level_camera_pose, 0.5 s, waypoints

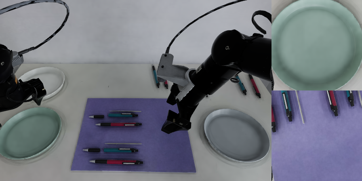R 84 385 306, -39 92 6, 25 5 97, 93. L -297 382 313, -25 94 23, 71 1 71, 93. Camera 512, 0 70 71, 100 1 0
R521596326461592506525505597093 L426596328475594523571501571093

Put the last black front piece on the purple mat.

R542597319468594511538502592093 L426596328475594523571501571094
